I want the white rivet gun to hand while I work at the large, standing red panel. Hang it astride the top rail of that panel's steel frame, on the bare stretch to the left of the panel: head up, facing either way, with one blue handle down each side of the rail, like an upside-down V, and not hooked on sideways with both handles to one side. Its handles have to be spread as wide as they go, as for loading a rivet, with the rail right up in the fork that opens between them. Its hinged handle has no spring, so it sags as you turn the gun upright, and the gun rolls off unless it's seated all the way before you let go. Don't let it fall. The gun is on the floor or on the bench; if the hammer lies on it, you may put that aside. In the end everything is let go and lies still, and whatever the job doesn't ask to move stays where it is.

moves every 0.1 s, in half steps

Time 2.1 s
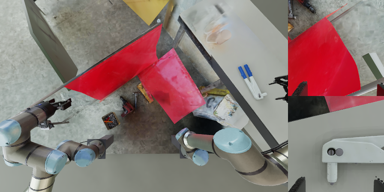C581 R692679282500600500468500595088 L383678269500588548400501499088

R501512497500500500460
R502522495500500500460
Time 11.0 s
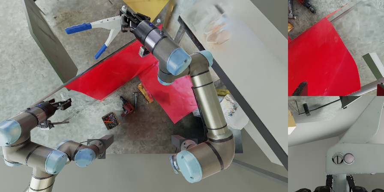C581 R477608347438519576423465446019 L383678269500588548400501499088

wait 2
L503496505502498499500
L511482524508494498500
L525460548516486497500
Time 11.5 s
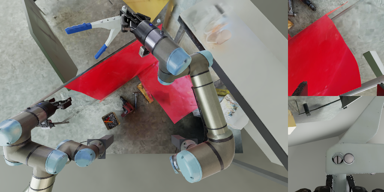C581 R477608347438519576423465446019 L384676271500586551400502496088

L540440567524480495500
L554422579531474490500
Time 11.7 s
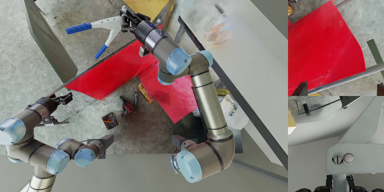C581 R477608347438519576423465446019 L388670278497582557401504490088

L569410583535472486500
L580400582538470478500
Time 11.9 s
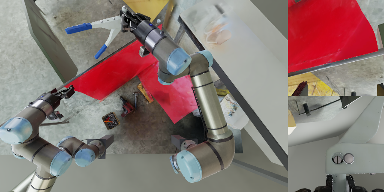C581 R477608347438519576423465446019 L395661285496575566402511481088

L586400572538472473500
L584404558537476470500
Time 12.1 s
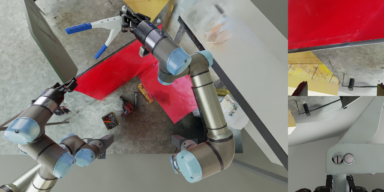C581 R477608347438519576423465446019 L403652292496567575406522475088

L577414543531480472500
L562432529524484476500
